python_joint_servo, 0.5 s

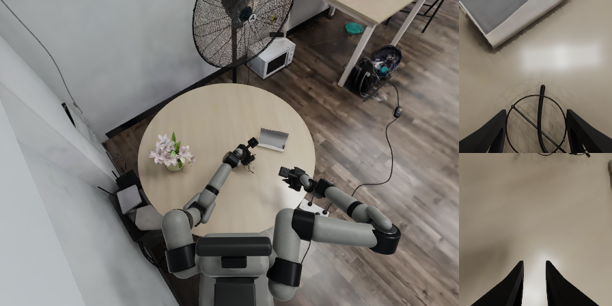R joints -10 101 -31 -131 30 4 -23, 386 -252 101, 40 48 -78, 90 -35 25, 19. L joints -14 -4 -30 -88 -24 54 -42, 549 -92 39, 34 -54 -77, -83 -56 2, 51. Camera -82 -3 1201, 49 2 -87, 0 -100 -2
right.servo_j([-0.177, 1.765, -0.547, -2.292, 0.529, 0.074, -0.401])
right.gripper.move(0.019)
left.servo_j([-0.245, -0.074, -0.518, -1.539, -0.415, 0.951, -0.740])
left.gripper.move(0.051)

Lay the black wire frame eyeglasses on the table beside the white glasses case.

right.gripper.move(0.020)
left.servo_j([-0.014, -0.315, -0.569, -1.579, -0.485, 1.113, -0.354])
left.gripper.move(0.048)
